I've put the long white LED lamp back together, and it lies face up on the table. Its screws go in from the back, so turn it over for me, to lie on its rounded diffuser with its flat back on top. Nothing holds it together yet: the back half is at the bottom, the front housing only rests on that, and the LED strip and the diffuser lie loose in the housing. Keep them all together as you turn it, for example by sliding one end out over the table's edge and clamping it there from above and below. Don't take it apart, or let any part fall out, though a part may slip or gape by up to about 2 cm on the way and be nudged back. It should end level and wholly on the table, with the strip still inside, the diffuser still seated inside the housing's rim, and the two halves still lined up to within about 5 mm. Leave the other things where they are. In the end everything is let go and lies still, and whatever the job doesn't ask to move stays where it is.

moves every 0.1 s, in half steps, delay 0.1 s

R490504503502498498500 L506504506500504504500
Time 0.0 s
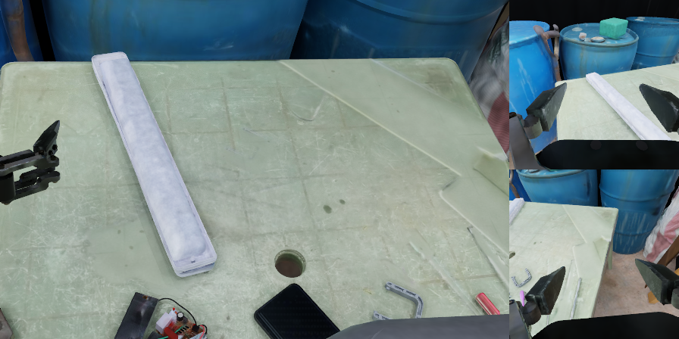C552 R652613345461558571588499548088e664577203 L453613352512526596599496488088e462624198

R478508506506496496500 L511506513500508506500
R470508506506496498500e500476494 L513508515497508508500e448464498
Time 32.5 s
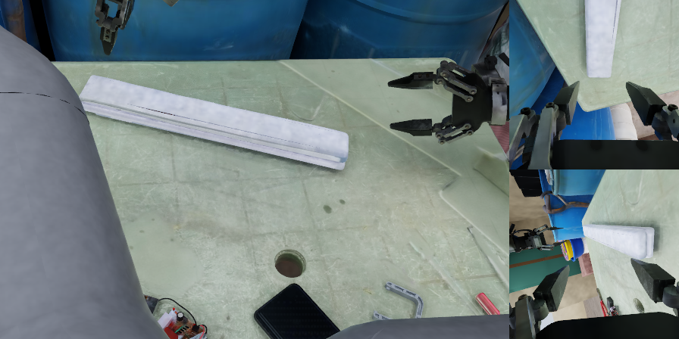C552 R567640396408535518535593493080e671563315 L466640415483598504483501401059e461543327

hold
hold
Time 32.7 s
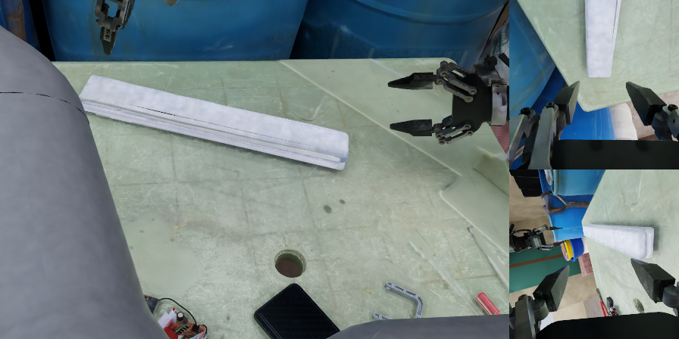C552 R567640396408536518535593493080e671563315 L466640415483598504483501401059e461543327

hold
hold
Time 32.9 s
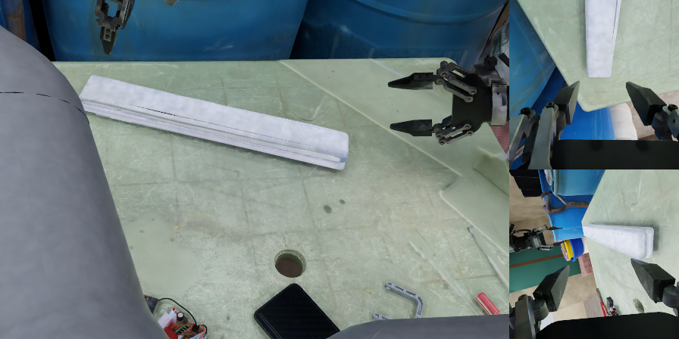C552 R567640396408536518535593493080e671563315 L466640415483598504483501401059e461543327

hold
hold
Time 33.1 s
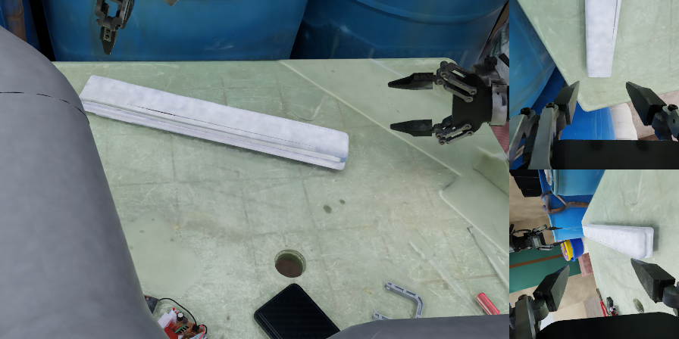C552 R567640396408536518535593493080e671563315 L466640415483598504483501401059e461543327

hold
hold
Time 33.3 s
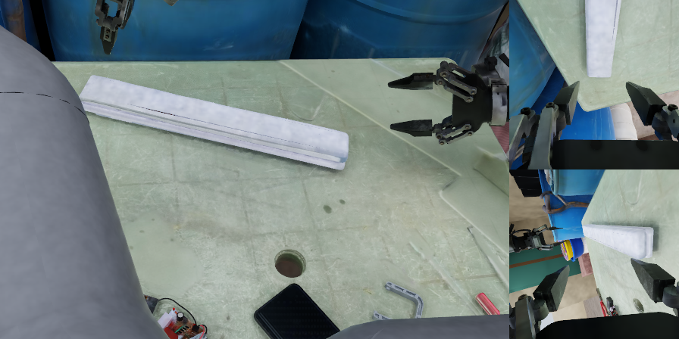C552 R567640396408536518535593493080e671563315 L466640415483598504483501401059e461543327

hold
hold
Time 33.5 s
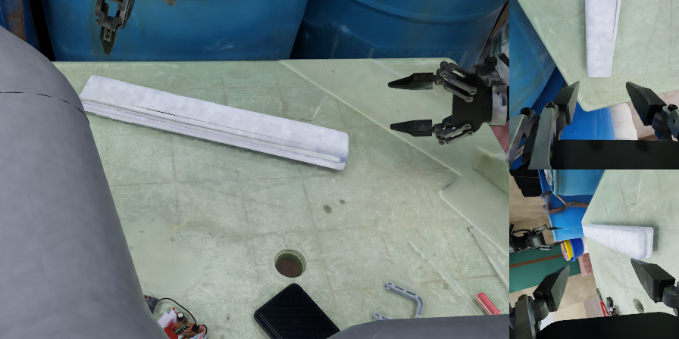C552 R567640396408536518535593493080e671563315 L466640415483598504483501401059e461543327

done
